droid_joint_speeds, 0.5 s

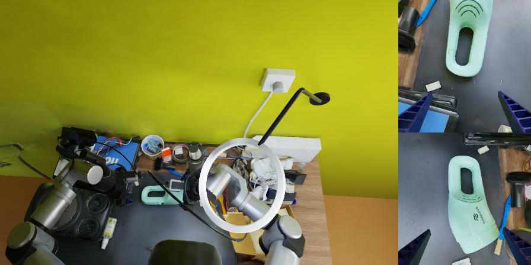R joints -59 -34 47 -91 -69 71 -125, 407 29 134, 7 53 -84, 100 1 9, 100. L joints -43 63 -37 -83 94 71 149, 405 234 111, 5 -48 -88, -98 -20 6, 93. Camera 67 -38 1340, 46 1 -89, 6 -100 2

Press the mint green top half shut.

[0.00, 0.00, 0.00, 0.00, 0.00, 0.00, 0.00, 0.03, 0.00, 0.00, 0.00, 0.00, 0.00, 0.00, 0.00, 0.09]
